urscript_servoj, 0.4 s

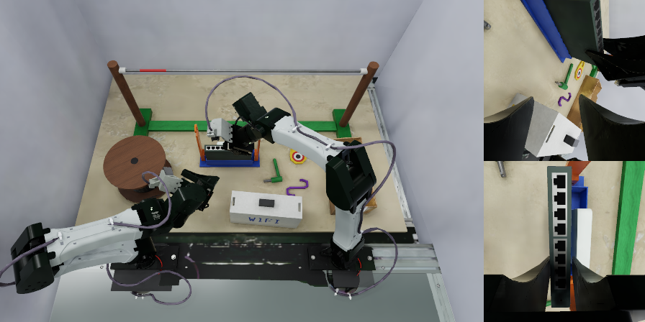R joints 41 110 90 -39 -21 -47, 330 29 117, 13 59 -80, 99 1 16, 25. L joints -62 48 24 -16 -37 -103, 195 98 126, 81 -26 -52, 41 -38 83, 58. Camera -171 11 957, 48 -1 -88, 0 -100 1
servoj([0.7238, 1.9266, 1.5778, -0.6790, -0.3600, -0.8177]) # right
rq_move(183) # right
servoj([-1.0823, 0.8340, 0.4193, -0.2831, -0.6441, -1.7922]) # left
rq_move(87) # left

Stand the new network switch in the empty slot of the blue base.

servoj([0.6594, 2.0534, 1.6925, -0.8035, -0.4586, -0.8345]) # right
rq_move(255) # right
